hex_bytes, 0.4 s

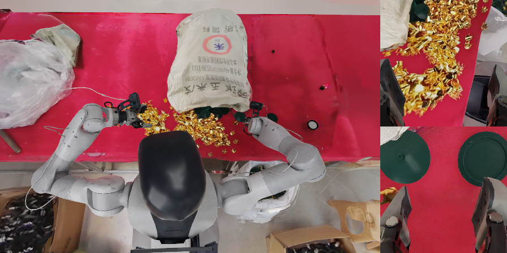R 397 1099 501, 14 83 54, 97 -1 -24, 68. L -181 847 400, 85 48 24, 33 -11 -94, 94. Camera 1168, 2 92 38, 100 -2 0

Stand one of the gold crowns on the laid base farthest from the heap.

7294C583889D89E715A068008008008008008003FF
